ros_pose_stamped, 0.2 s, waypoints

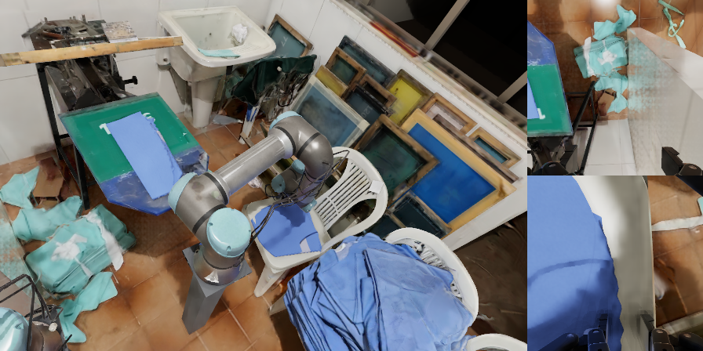R 262 -848 -399, 0 0 -100, 97 -24 1, 37. L 377 180 422, 46 3 -89, -3 100 2, 87. Camera -252 43 937, 40 -51 -76, -53 -80 26
right_pose: {position: {x: 0.2615, y: -0.8481, z: -0.3991}, orientation: {x: 0.789, y: 0.615, z: 0.000, w: 0.003}}
right_gripper: {position: 0.0372}
left_pose: {position: {x: 0.3768, y: 0.1796, z: 0.4222}, orientation: {x: -0.011, y: 0.972, z: 0.011, w: 0.236}}
left_gripper: {position: 0.0872}

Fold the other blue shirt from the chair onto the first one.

right_pose: {position: {x: 0.2615, y: -0.8481, z: -0.3991}, orientation: {x: 0.785, y: 0.620, z: 0.000, w: 0.003}}
right_gripper: {position: 0.0000}
